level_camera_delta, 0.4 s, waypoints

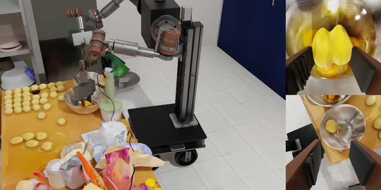R -388 1033 2023, 15 91 -40, -97 20 10, 36. L -367 1238 1723, -1 100 0, 61 0 79, 48. Base. Head 18 54. Camera 1282, 0 56 83, 100 0 0

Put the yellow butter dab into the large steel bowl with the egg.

R500500500500500500499 L500511500500500500489 E500500
